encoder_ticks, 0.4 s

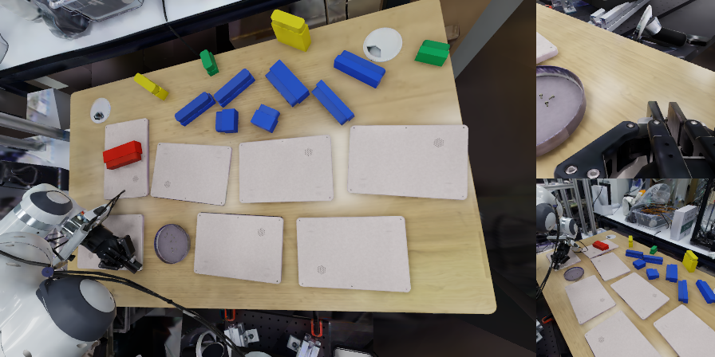R joints 41 65 22 -66 -7 66 18, 237 405 25, -61 -67 -43, -73 69 -4, 13. Camera 459 -199 700, 9 28 -95, 7 -96 -28
2514,2787,2301,1296,1966,2794,2257,13

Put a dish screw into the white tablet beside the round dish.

2514,2786,2305,1303,1972,2793,2261,36
